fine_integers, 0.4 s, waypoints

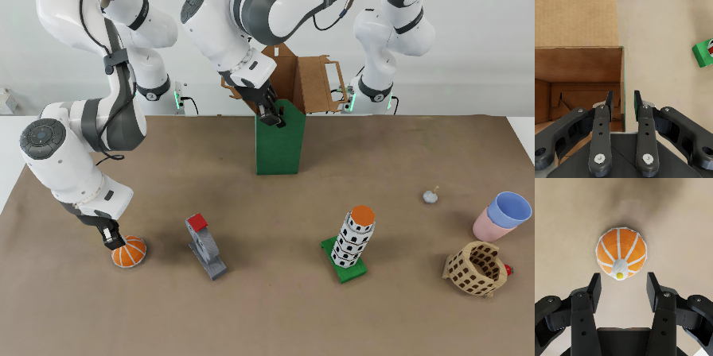R 663 -360 116, -1 1 -100, 89 46 -1, 50. L 406 25 236, -2 50 -86, 100 1 -1, 29. Camera 1045 -31 878, -58 3 -81, 2 100 2
66286,-35969,11596,-16256,-26730,11,5049,40638,2519,23622,-19086,-19277,-5037,2943

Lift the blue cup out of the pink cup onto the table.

66317,-35845,11565,-16238,-26738,-7,4978,40543,2384,23889,-19183,-19331,-4930,3025
